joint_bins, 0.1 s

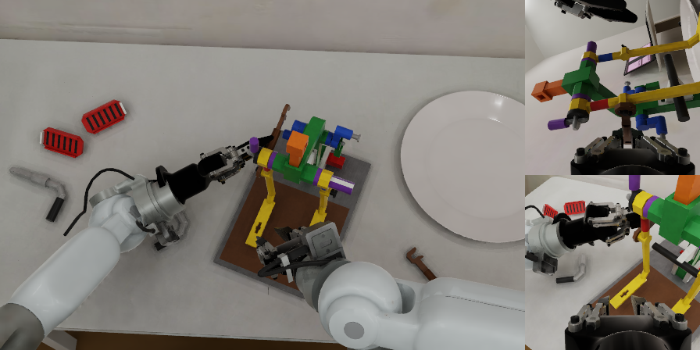R joints -1 45 -64 118 99 -20 49, 444 16 141, 51 39 -77, 53 -84 -8, 33. L joints 27 -63 29 -48 73 -23 -60, 593 28 182, 45 -85 27, 31 -14 -94, 12. Camera 113 -1 1092, 42 3 -91, 8 -100 0

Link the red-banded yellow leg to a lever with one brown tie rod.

128 128 128 128 128 128 128 99 128 128 128 129 128 128 127 0
